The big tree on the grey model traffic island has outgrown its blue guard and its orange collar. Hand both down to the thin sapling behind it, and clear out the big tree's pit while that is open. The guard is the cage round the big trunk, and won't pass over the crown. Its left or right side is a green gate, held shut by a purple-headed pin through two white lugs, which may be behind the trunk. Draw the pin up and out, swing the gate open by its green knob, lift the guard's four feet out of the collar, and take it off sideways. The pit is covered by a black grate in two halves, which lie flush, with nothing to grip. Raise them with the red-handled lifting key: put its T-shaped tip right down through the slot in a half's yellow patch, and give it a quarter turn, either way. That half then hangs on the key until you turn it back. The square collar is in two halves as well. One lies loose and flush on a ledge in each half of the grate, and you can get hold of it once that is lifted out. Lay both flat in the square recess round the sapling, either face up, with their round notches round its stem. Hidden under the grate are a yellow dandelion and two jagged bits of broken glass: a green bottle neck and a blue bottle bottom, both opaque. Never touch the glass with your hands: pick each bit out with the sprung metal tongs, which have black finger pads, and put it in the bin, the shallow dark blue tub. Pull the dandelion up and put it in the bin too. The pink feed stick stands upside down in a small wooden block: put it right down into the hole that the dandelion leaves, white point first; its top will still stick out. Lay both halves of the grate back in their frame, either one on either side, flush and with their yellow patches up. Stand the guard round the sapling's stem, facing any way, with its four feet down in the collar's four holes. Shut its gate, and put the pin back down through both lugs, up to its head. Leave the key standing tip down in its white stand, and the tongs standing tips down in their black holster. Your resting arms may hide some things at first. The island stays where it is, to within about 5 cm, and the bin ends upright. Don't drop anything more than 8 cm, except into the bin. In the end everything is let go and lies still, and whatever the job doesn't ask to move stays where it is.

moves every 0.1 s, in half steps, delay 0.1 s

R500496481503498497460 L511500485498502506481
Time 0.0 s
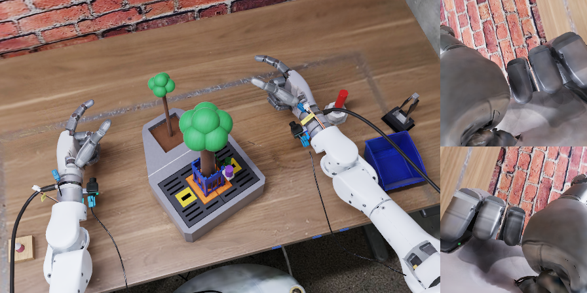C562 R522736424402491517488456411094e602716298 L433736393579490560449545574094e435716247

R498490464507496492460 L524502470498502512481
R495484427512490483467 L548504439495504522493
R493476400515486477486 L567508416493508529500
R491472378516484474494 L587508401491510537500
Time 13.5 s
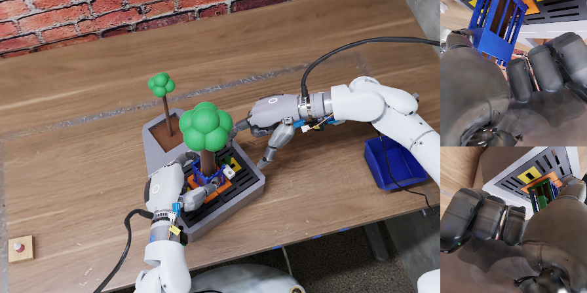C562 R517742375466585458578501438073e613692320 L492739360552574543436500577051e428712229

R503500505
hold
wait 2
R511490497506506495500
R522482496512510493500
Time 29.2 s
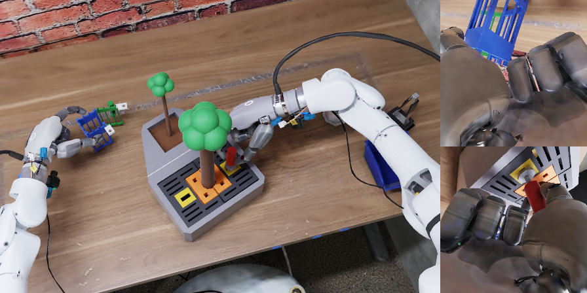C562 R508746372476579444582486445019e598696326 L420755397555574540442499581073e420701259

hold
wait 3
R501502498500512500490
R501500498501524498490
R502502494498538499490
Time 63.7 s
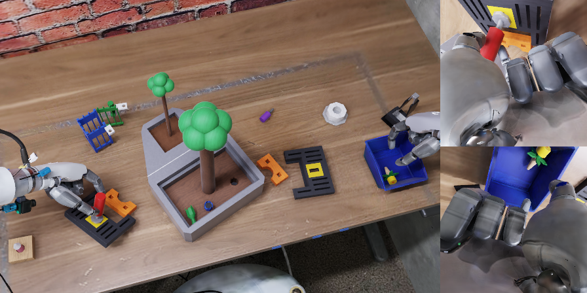C562 R607751379475593474504475403038e643683273 L431752344538579452505550586021e406685253

L483498472503500497490
L481498473505498497490
L481500473503498497490
L489498482
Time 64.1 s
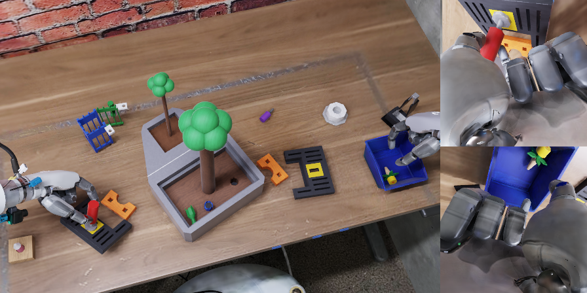C562 R607751379475593474504475403038e643683273 L428752339539580454506548588021e405684249

L496498493
hold
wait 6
R500484500500500500509 L494488494502498499490
R500470500500500500509 L487476488
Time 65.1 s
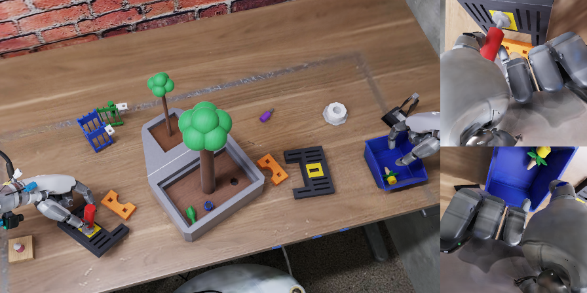C562 R607751378475593474504474403042e643682274 L427751337540579454506547588021e404682245

R504466514507490492505 L472482483513478498490
R509472526513482483500 L462492482525460495490
R514482550523468473500 L453520463526448496490
R517490566529460465500 L460540452527444494490
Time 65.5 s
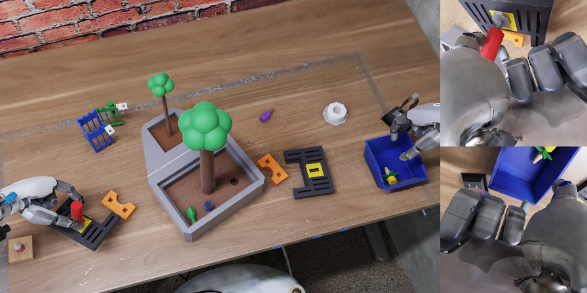C562 R608746382486597479511480403045e644679277 L421746338550583476489533594021e402676234

R512486577529460465500 L473554446526444491490e505434414
R505482581524464470500 L482560444526444491490e516472426
R515484580527462466500 L490558457526450491490
R529490576530460463500e480502559 L492558466523454492490e532550422
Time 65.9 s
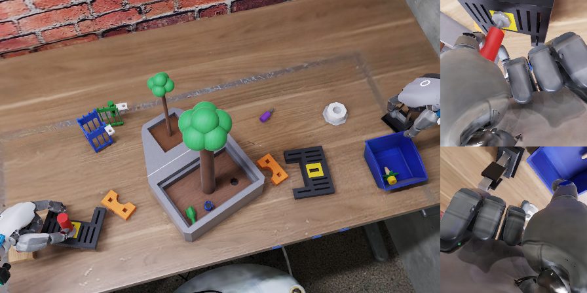C562 R612742400518598503538496408045e642672291 L414751334556581519453512587021e403668217

R534500561528460465500e479522542 L505562464506478495490e534572437
R526496558528460469500 L504536487502492494490
R520490544522470477500 L493504508
R513498525513480485500 L494500506
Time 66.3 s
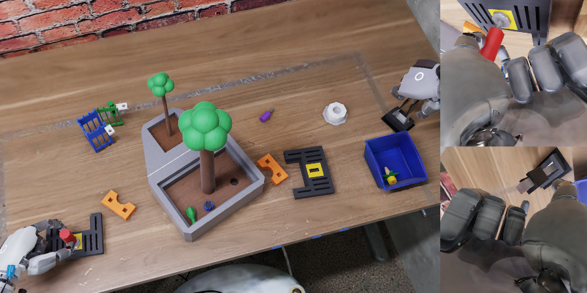C562 R619743410536589528561500420046e640672297 L415760329556579526445512583021e407676209

R507502511507490492500e494518505 Le513522485
Re494520500 Le513522485
R495496503 L493500502
R498492506 L496500501
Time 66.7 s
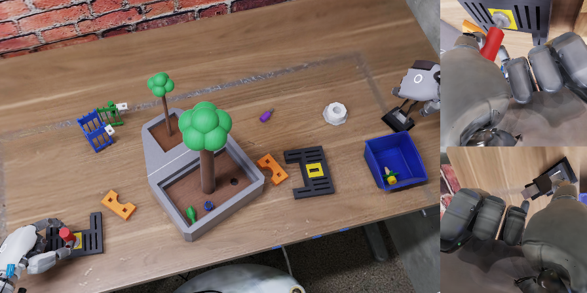C562 R620744411539587532564500423046e639674298 L415760329556578526446512583021e408679208

R499496502
hold
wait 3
R503518505499502502500
R505536510499506502500
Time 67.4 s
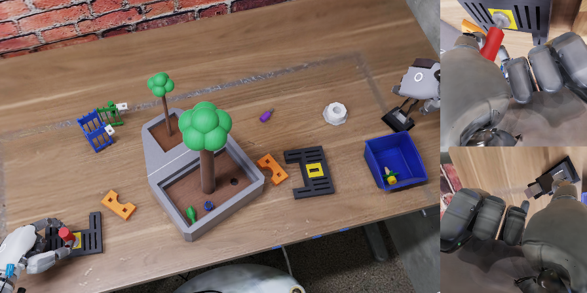C562 R620744412538587532564500423046e639674299 L415760329556579526445512583021e408679208

R506546508
R504544507
R503524505e489520507
R499510502e493514504
